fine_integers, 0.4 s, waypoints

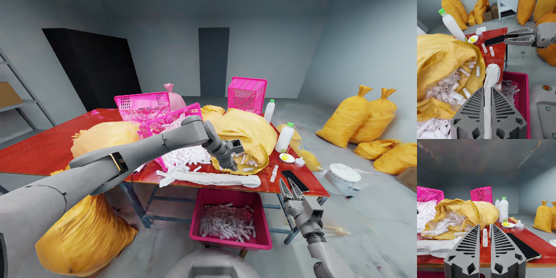R 472 -374 116, 100 -7 1, -7 -100 0, 30. L 531 -124 158, 30 -49 -82, -95 -13 -27, 18. Base. Camera 46 24 659, 83 0 -55, 0 -100 0
47227,-37416,11648,21794,-754,21949,3024,53069,-12375,15764,20684,-19638,8728,1843,0,0,0

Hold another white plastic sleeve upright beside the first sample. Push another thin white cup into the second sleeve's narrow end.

47174,-37222,11585,21738,-737,22016,3176,53034,-12391,15781,20692,-19676,8858,1974,-9,-6,-3
